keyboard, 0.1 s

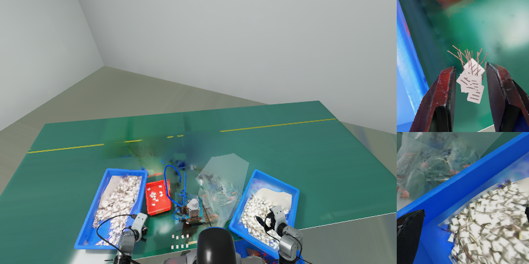R 345 897 273, -36 59 72, 92 9 38, 82. L -257 999 221, 15 90 41, 95 -2 -30, 22. Camera 1094, 2 74 67, 100 -2 0

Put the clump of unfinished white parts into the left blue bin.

L> a5 r2 w1 q1 x22
